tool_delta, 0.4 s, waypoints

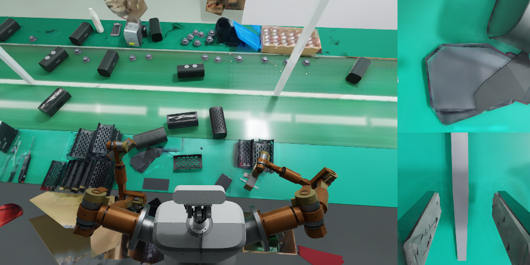R 312 1378 355, 0 100 0, 51 0 86, 29. L -459 1278 521, 1 96 27, 77 -18 61, 84. Camera 1410, -1 89 46, 100 1 0

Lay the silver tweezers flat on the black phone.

R502500508500500500499 L500500500500500500500
